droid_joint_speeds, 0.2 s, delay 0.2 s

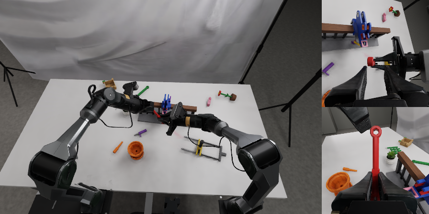R joints 10 105 -59 -79 -44 56, 338 38 194, 26 89 -36, 96 -29 -4, 11. L joints -14 88 -74 -37 55 6, 334 91 274, 31 -61 -73, -24 -79 56, 29. Camera -98 10 910, 57 4 -82, 6 -100 0

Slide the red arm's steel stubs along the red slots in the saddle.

[0.00, 0.00, 0.00, 0.00, -0.01, -0.02, 1.00, 0.00, 0.00, 0.00, 0.00, 0.00, 0.00, 0.72]
